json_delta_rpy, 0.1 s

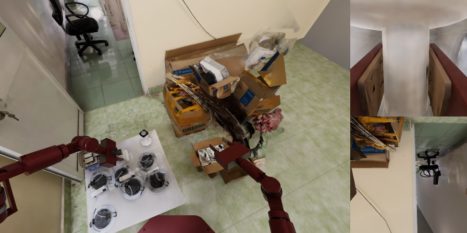R 586 -218 184, 78 43 -46, -46 89 4, 74. L 568 333 28, 8 -35 -93, -97 -25 1, 23. Base. Camera 275 1 874, 57 0 -82, 0 -100 -1

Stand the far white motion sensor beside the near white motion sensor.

{"left": {"position": {"x": 2.1, "y": -4.1, "z": 12.6}, "rotation": {"roll": -0.1, "pitch": 0.0, "yaw": 0.3}, "grip": 0.13}}
